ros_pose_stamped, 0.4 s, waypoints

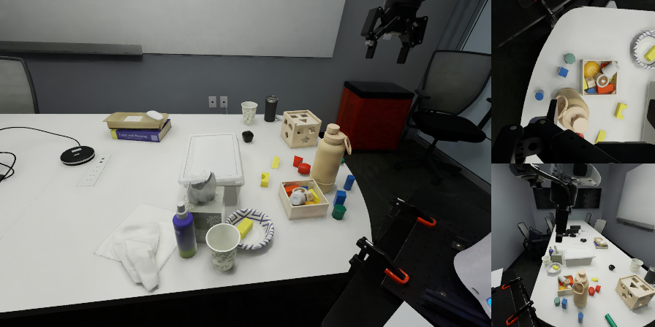R 374 -173 491, -11 21 -97, 58 81 11, 89. Camera 178 515 605, 56 -60 -57, -71 -71 4
pose: {position: {x: 0.3743, y: -0.1733, z: 0.4907}, orientation: {x: -0.298, y: -0.947, z: -0.084, w: 0.083}}
gripper: {position: 0.0888}

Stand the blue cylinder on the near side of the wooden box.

pose: {position: {x: 0.3994, y: -0.3028, z: 0.3197}, orientation: {x: -0.612, y: -0.763, z: -0.164, w: 0.128}}
